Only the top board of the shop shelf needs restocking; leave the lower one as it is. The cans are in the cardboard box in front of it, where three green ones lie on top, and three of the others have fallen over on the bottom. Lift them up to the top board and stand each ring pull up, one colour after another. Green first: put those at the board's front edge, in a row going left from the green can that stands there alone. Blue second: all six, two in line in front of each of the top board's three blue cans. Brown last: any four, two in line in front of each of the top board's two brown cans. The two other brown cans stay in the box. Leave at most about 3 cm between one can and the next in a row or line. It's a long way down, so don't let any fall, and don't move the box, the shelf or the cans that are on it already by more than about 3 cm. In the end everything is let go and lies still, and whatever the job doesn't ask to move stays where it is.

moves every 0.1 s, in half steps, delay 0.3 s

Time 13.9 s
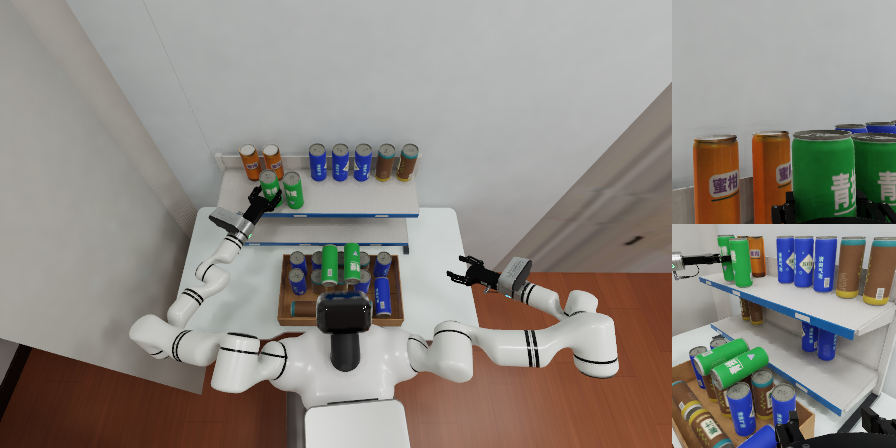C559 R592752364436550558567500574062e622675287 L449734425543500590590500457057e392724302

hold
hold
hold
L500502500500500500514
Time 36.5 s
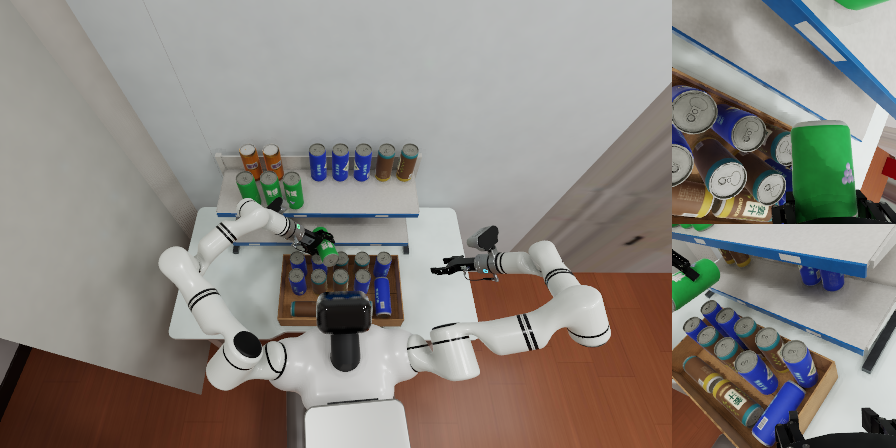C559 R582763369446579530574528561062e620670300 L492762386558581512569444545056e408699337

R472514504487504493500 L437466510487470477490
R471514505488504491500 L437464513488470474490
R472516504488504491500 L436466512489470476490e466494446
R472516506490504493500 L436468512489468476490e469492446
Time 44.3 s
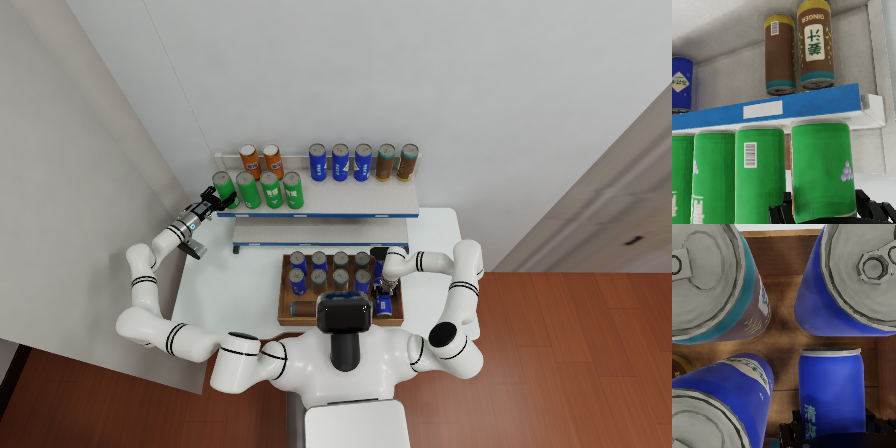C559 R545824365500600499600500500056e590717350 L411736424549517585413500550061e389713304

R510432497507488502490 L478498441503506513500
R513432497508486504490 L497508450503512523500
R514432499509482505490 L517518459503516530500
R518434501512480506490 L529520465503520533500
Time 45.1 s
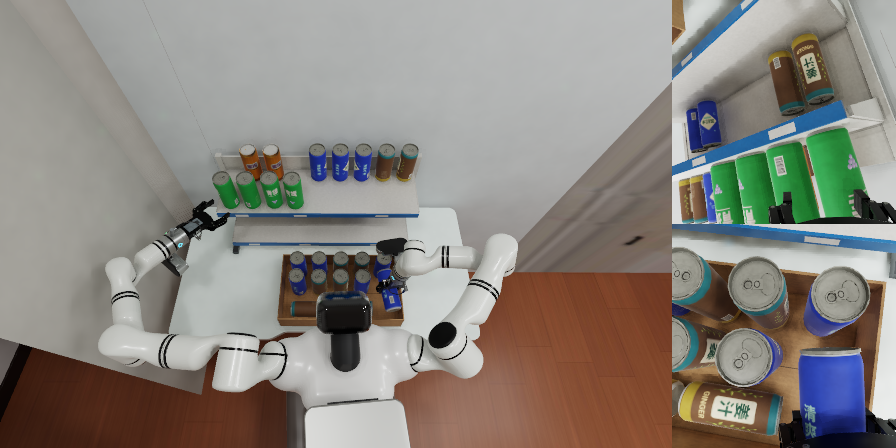C559 R547798362492599508598506521056e603698344 L409738407555527579424478561061e386707294

R524438512517478509490 L533522480504522532500e498468504
R522438516517478509490 L531514484506522531500
R519438521517480509490 L529520485506522531500
R514438525519482511490 L529522485507522532500
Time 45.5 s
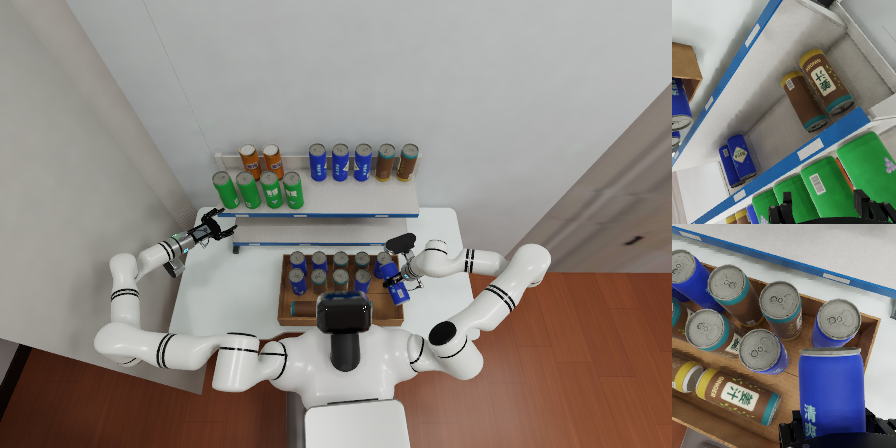C559 R550785364483597517590509542056e613689333 L416744401559539571442460571061e385703293

R508440527520486513490 L530522487507522532500
R504442532520490513490 L530524487506524531500
R501444534518490514490 L527524489506524531500
R494444538518494514490 L527522489506524531500
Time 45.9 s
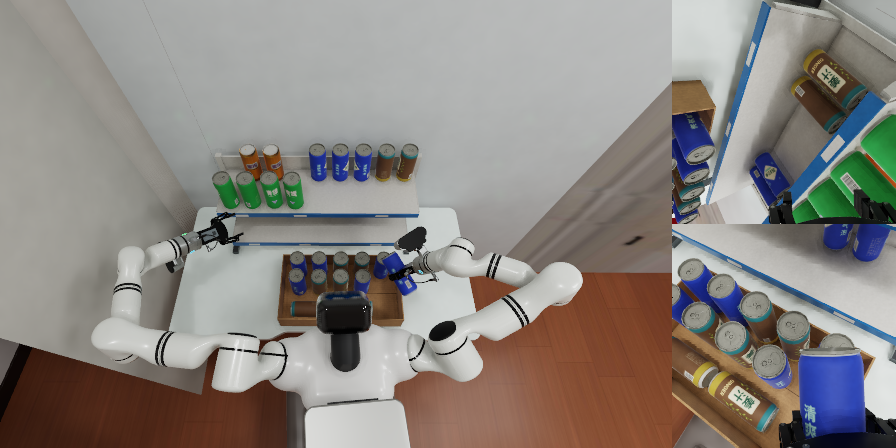C559 R552772368471592526580509559056e619680319 L422748398560549564464445576061e385699295

R491448537519496515490 L528520491509524531500
R486448538522494516490 L527522492509524531500
R486452541521500517490 L525522491508526530500
R484454542521500517490 L527522492509526528500
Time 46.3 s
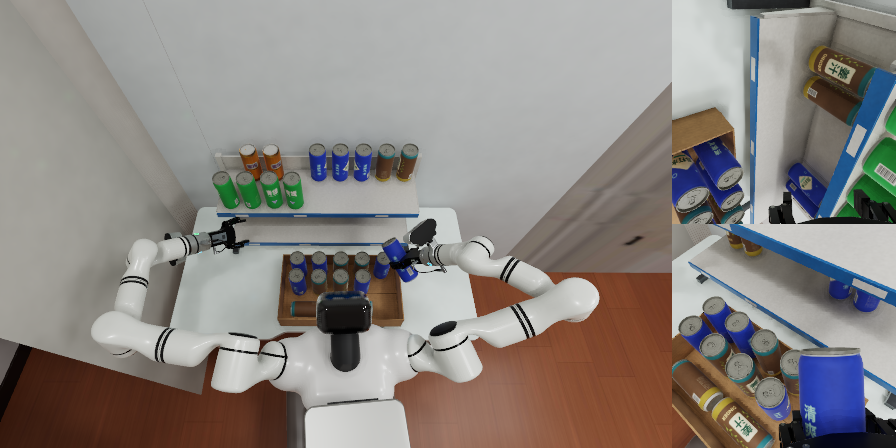C559 R550760375460584535574507567056e621675309 L427754395558559556490437577061e386696297

R480452543522500519490 L527522492509526528500
R476452544523500523490 L527522492512526529500
R474454545524500525490 L524522495512526529500
R473456546522502526490 L524524492511526527500
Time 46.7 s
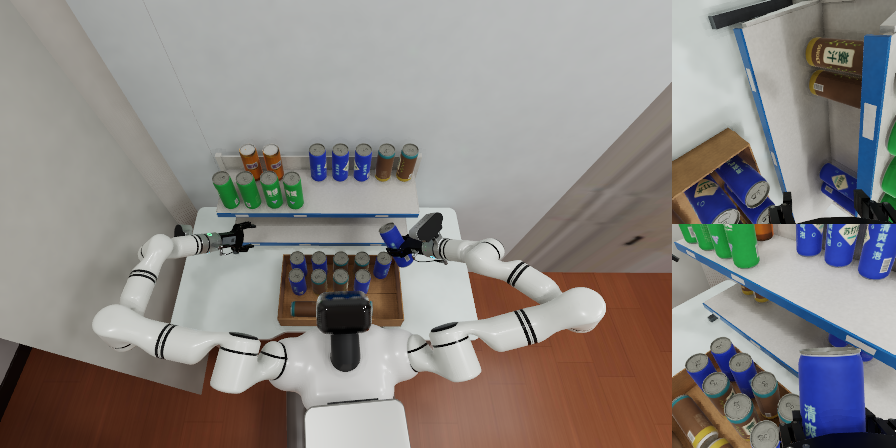C559 R547750383450573547571504571056e622676304 L433759393554568549518434573061e386693300

R471456548525502526490 L525522493514528527500
R468454550528504526490 L525522493512528526500e506480518
R468458550526504528490 L525524493512526526500e507480520
R461456548527504525490 L524518499515526526500
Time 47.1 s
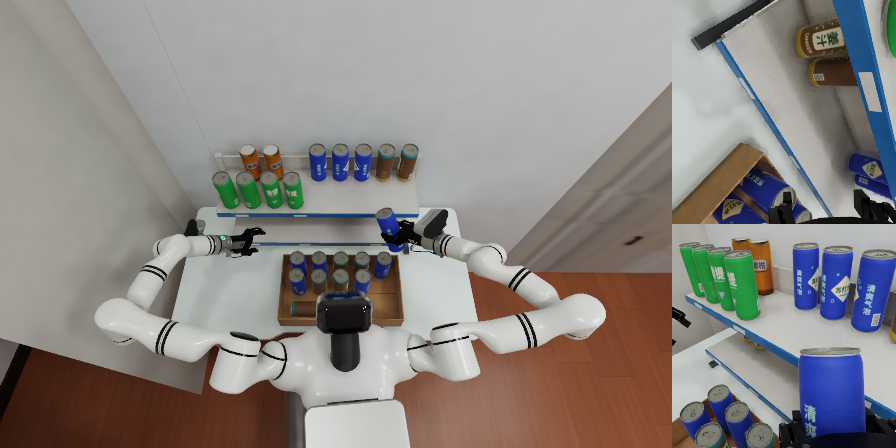C559 R541741392439555557570503571056e625684304 L437765391548575545544435561061e387691303

R462460552525508526490e486494554 L524520495514528527500
R457452553529508521490 L524522495512528526500
R457446558527510522490 L528520496514528525500
R450456556523512520490 L529522495515528523500
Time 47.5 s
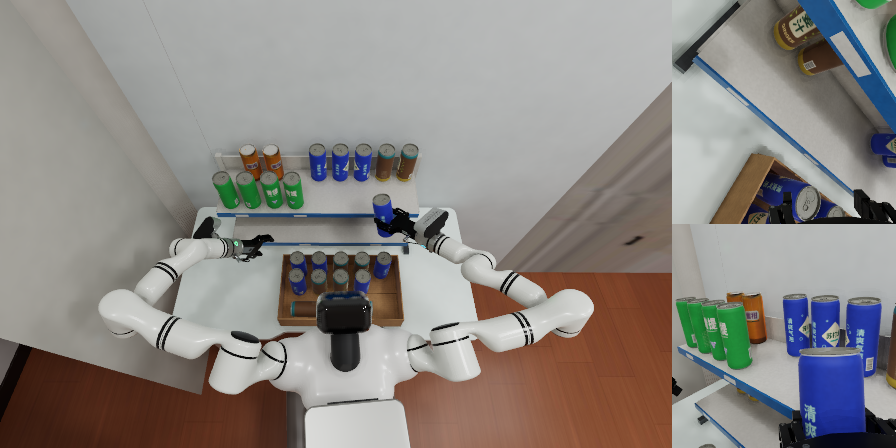C559 R536737402434534568573504568056e626693309 L442771389542580543566441546061e388689306

R450470553519514518490 L531522494515530523500
R448478550515516516490 L529524495515530523500
R451482551514518515490e448570573 L532522496515530523500
R447488549510522513490e435572573 L535522496515530523500
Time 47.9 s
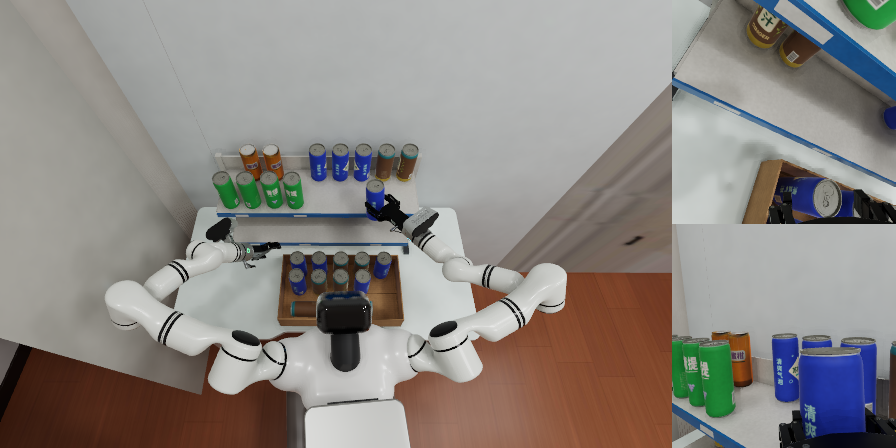C559 R529731413438514578578501562056e620696324 L446776388535583543583451526061e390688310

R445494547509524511490 L535522496515532523500
R440496541506526508490 L535524493515530523500
R442498537504528505490 L534524494514526522500
R453496518504516505490 L526516495508520514500
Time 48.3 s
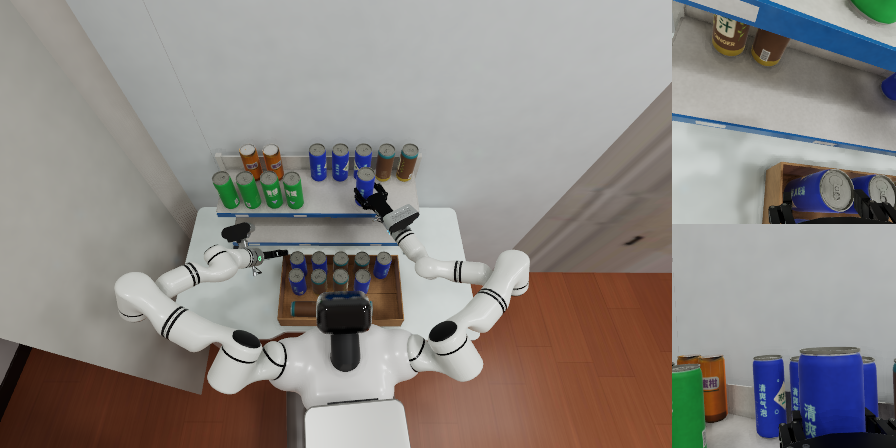C559 R521729425452502587588502548056e609709338 L451782387529584546594466504061e392690315

R459496512502514503490 L524514495507516512500
R469496519502520499490 L521514494509516515500
R463496514501518502490 L527516492508516514500
R469496506501510502490 L519510495506510508500
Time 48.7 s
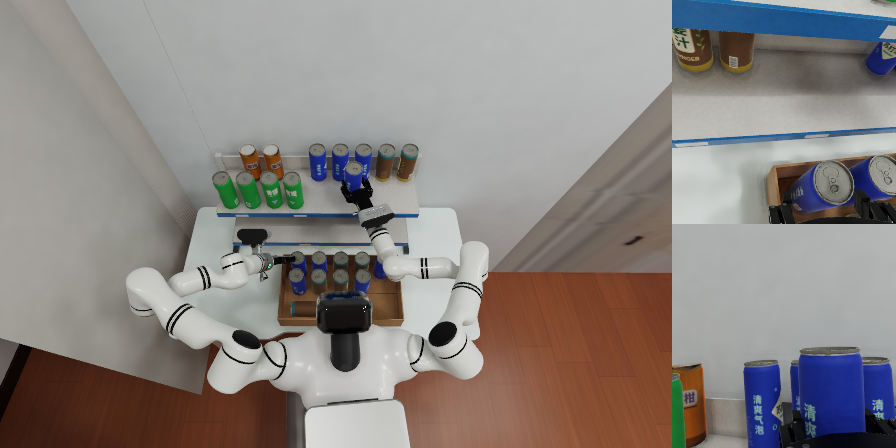C559 R513731432467499595595502533056e591718349 L456786386525584549597479486061e394695320

R475496504500510500490 L519508495506510508500
R482494506500512500490 L516508495505508509500
R478494504500510500490 L518508494503508508500
R481496505502508499490 L518506497506508508500
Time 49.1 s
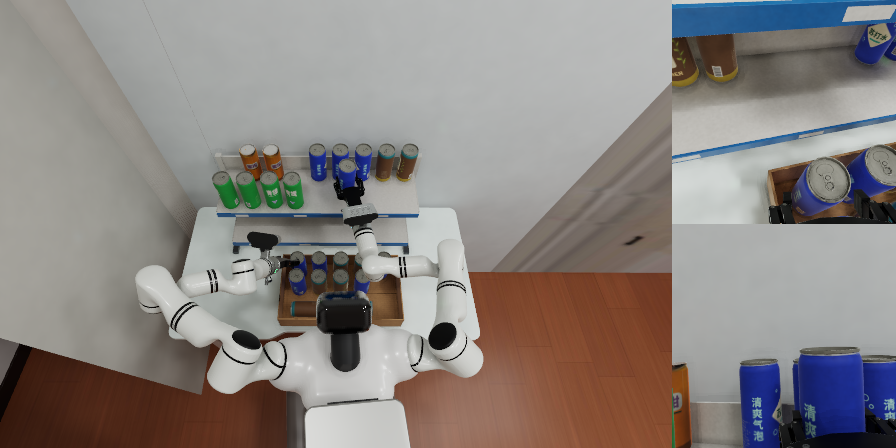C559 R509731435479500598598501521056e578722352 L459788386521583552597489477061e396700323

R482494503503508500490 L516508495506508508500
R482494503502510499490 L518508494505510506500
R484494502500508500490 L514504495504506505500
R487494500 L509502498
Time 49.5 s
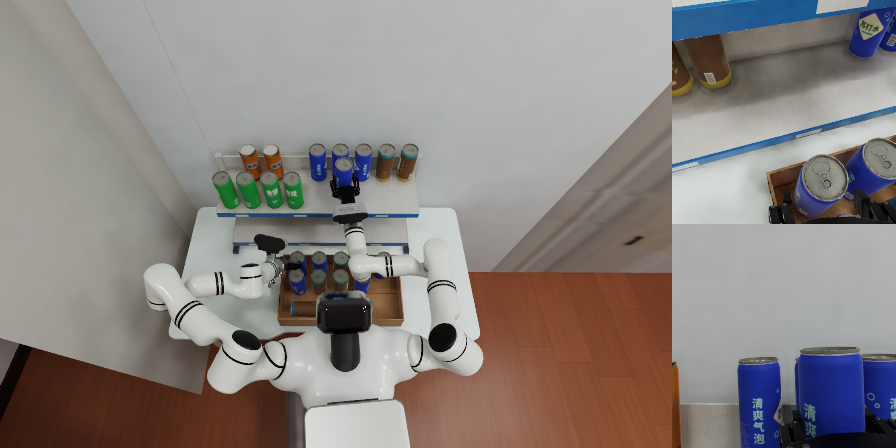C559 R506732436487500599599500513056e569723353 L461790385518582554596497473061e398704325

R494492499 L506500498
R500492500
R500492500
R498492501
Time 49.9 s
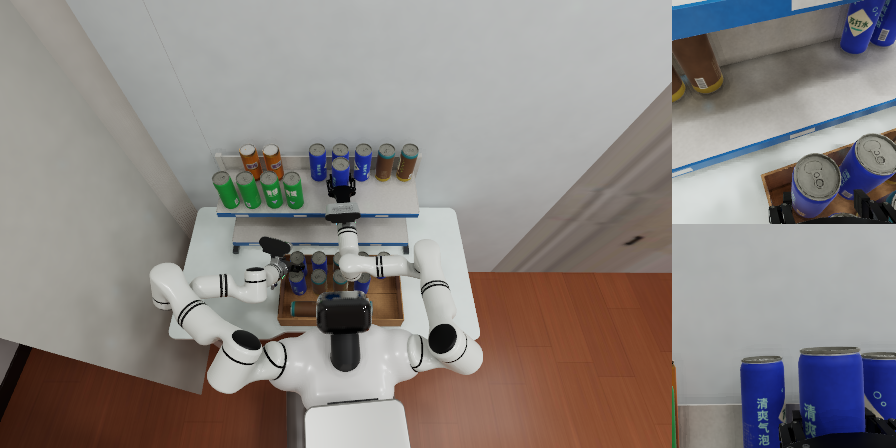C559 R504732437491501600600500509056e563724353 L463791384518582555595500470061e399706327

R498492501
R500492500
R500494500
R500496500
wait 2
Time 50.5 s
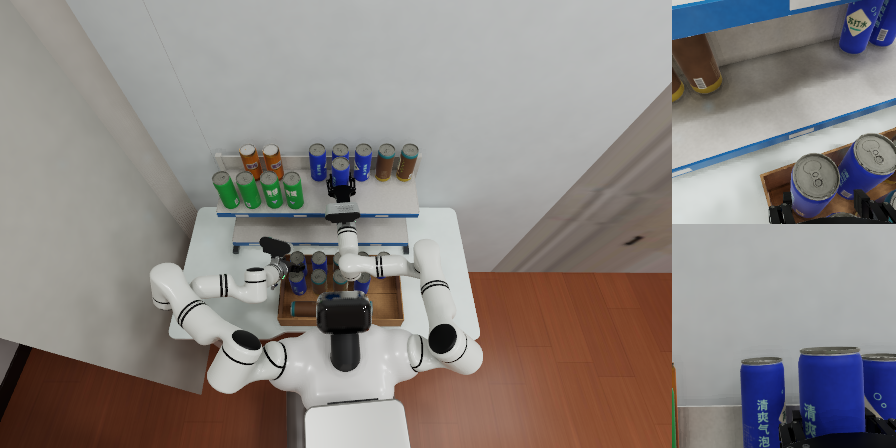C559 R504732437491501600600500509056e563724353 L463791384518582555595500469061e399706327

hold
R500508510 L505520514
R501514517 L507536522
R500516513 L510534520
R498514504 L511528514
R498512501 L508524514
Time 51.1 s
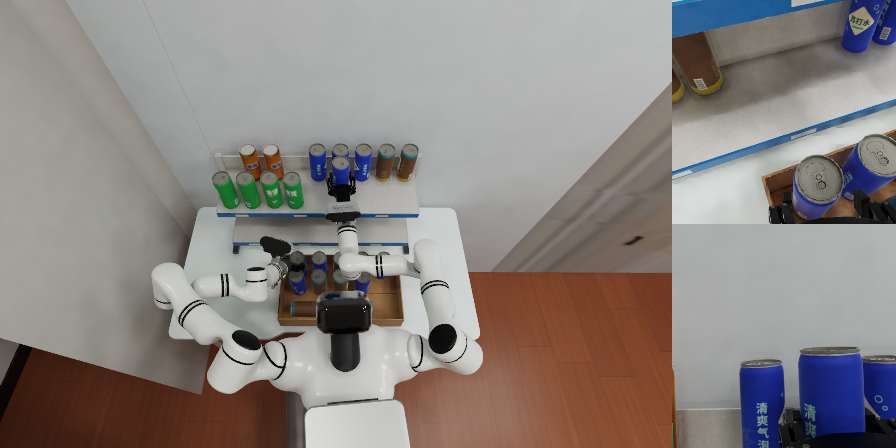C559 R504732438492500600600500508056e563724353 L463793386517582555595501469061e400708327

R498512501 L509522511
R498510501 L507518510
R500510500 L506516508
R500508500 L503514508
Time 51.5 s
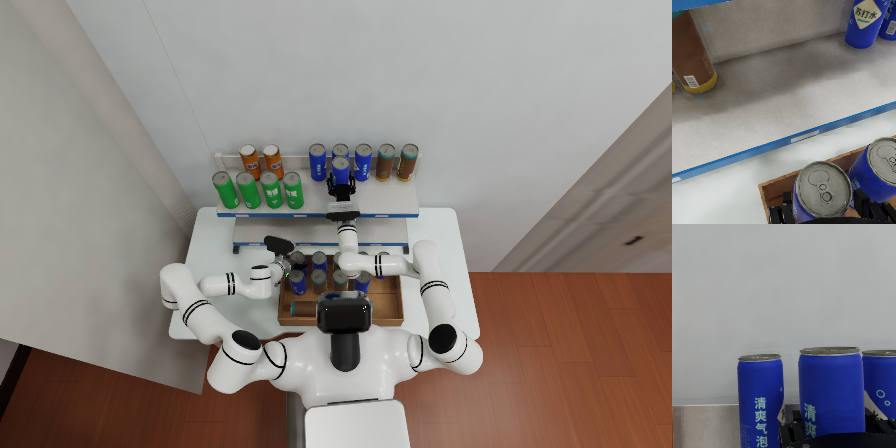C559 R504734439492500600600500508056e562725353 L464798390517582555595500469061e402712329

R500508500 L503514508
R498508501 L505514506
R498508501 L505512506
R500508500 L504508502
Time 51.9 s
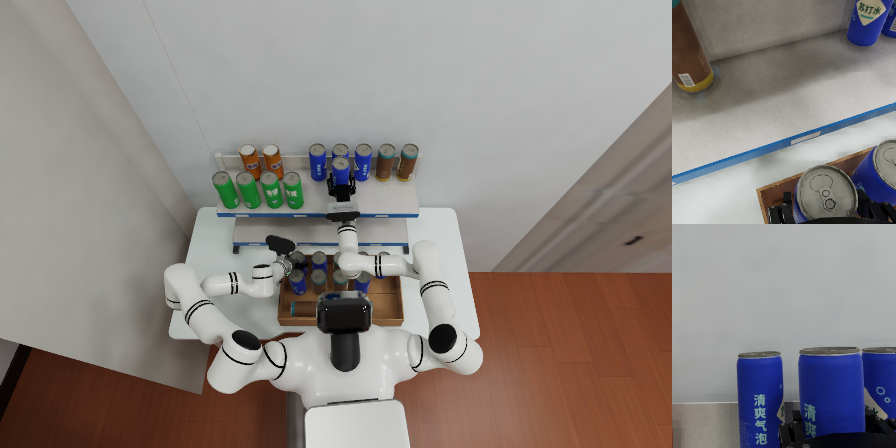C559 R504734440492500600600500508056e562725353 L465801391518582555595500469061e403714330

R499506498 L503504500
R500506500
R500504500
R500504500
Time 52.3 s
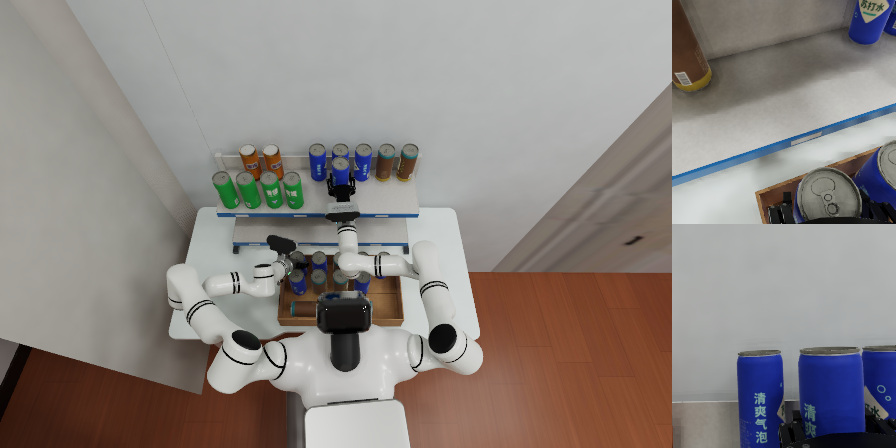C559 R504735440491500600600500509056e562725353 L465803392518582555595500469061e404715330

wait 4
R500500500500500500514 L500500500500500500460
R500500500500500500507 L499500498500500500460
R500500500500500500506 L499500498500500500460
R502504499 L500500500498500501460
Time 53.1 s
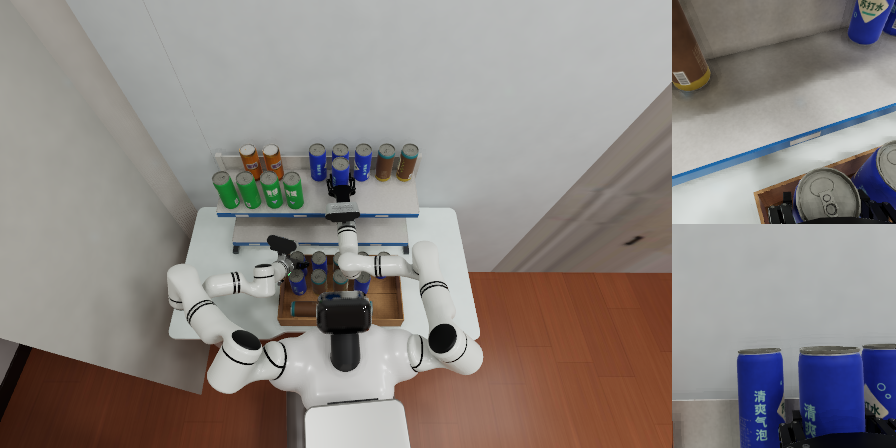C559 R504735440491500600600500509056e562725353 L465803392518582555595500469059e404716330

R502504499 L500500500498500501460
hold
hold
R500502487 L499478498
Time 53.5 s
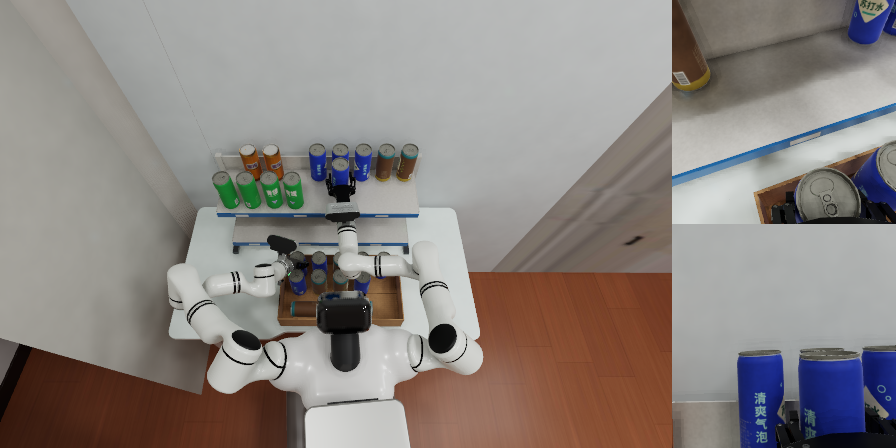C559 R504735440491500600600500509061e562725353 L466803392518582555595500469057e404715330

R502502476 L499454498
R502502460 L500432510
R504500449 L499424511500500500490
R504502439499496498500 L497424512500498503490
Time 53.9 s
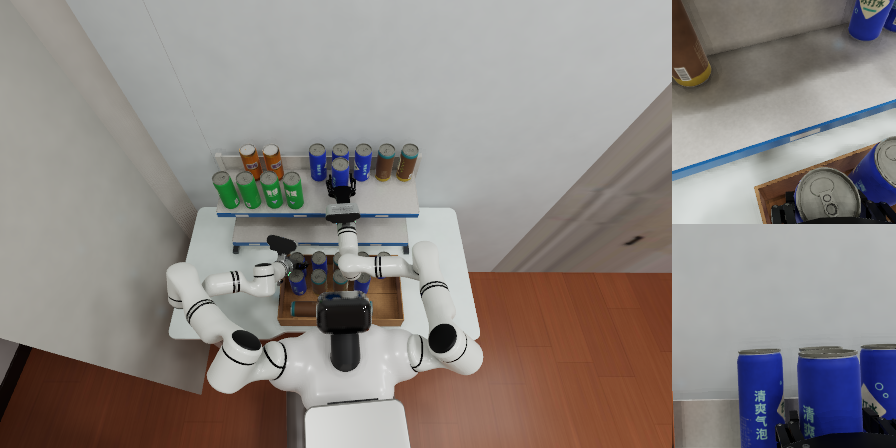C559 R504735438492500600600500508061e563726353 L465801391517583553595500470057e404713331

R504504434499492498500 L499422518
R504508436493480498500 L505424519504498502490e502462503
R504512439489470496500 L505424519e502466503
R511520446489470496500e594492488 L505430514501498502490
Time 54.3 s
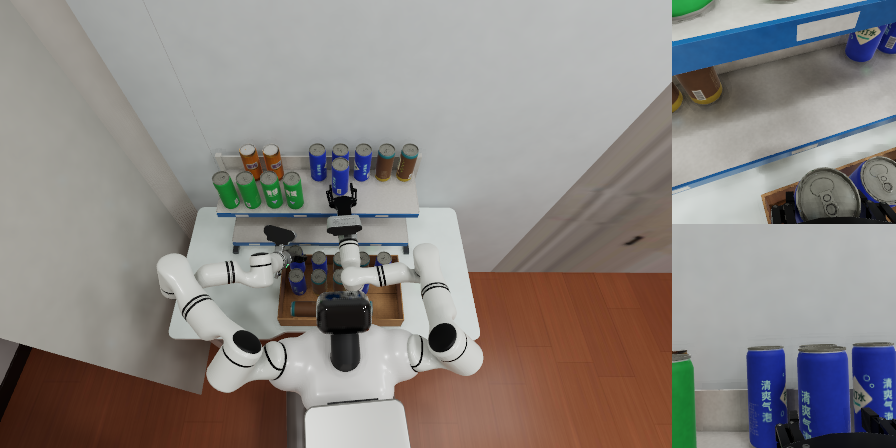C559 R504736427489501599599500511061e566727352 L465788392516584552596500471057e403702332

R510530447488470494500e593494479 L505428516503496500490
R509542453488474494500 L510424523506496501490
R510546457490478493500 L510426520506496501490
R511552461488482491500 L516424518
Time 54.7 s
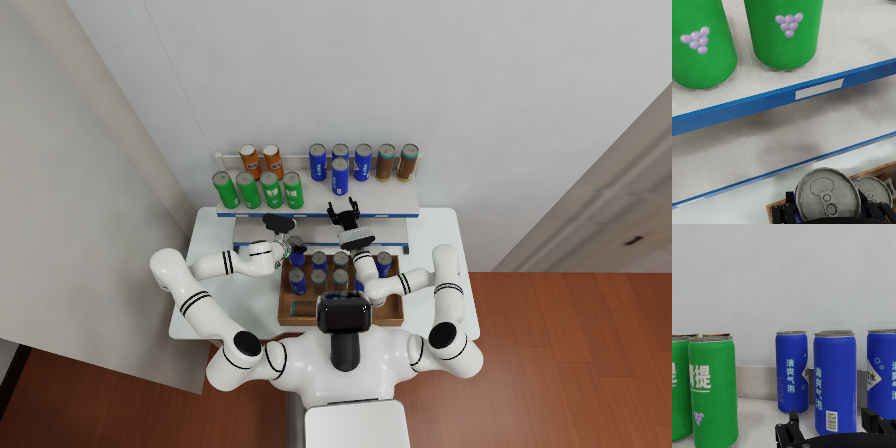C559 R503739413468509594595499532061e579726350 L466774394514584553596501473057e404694333

R513552467488484494500e559506465 L519424518504498499490
R521556474487486493500e560510459 L523426517504496499490
R530562480485490491500 L530428512e531476517
R539558488486494488500 L537430509502496499490e535478519
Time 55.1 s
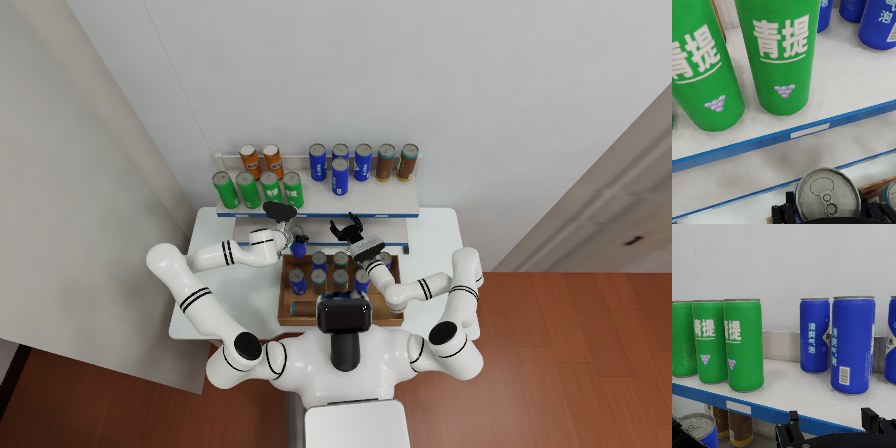C559 R504750404454519587588498547061e592724346 L468760396513583554597501475057e408686335

R541556491485494487500 L542438506
R548550496483496488500e547476469 L549438505502498499490
R553548500483498488500e546476467 L550438507
R559548498481500489500 L549438505500500497490
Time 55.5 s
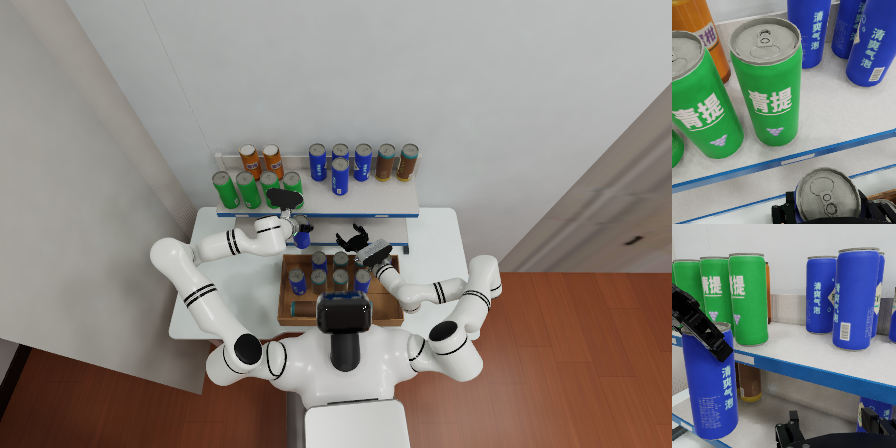C559 R510762400449531580584498554061e603723340 L473747398511583555598501479057e413680337

R562542498482498486500 L549438505500498497490
R562538495483498485500 L547436509
R562534493485500487500e527456476 L550438509502498499490
R559530485483500488500e526462472 L549440518502496499490
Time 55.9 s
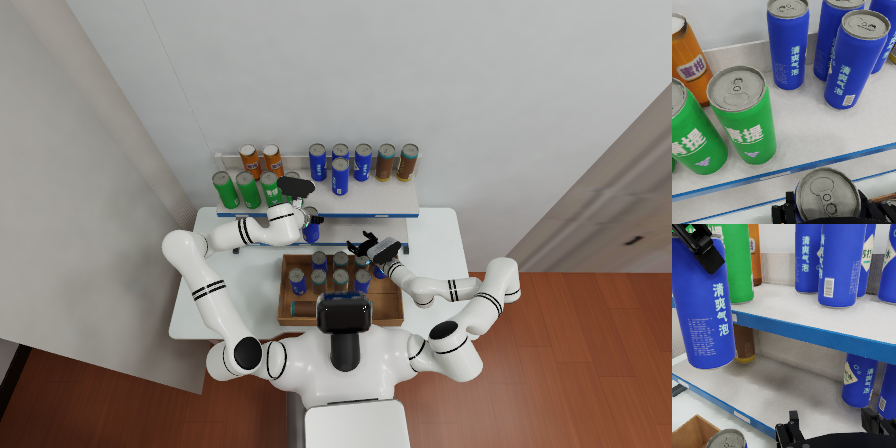C559 R519772398450545574583499556061e610716335 L481736399510583555598501481057e422675341

R561534478483500488500 L550444522502498499490
R558530473484500489500 L551458534502496499490
R557530469484500489500 L550470542502494499490
R551526474484498489500 L547486545
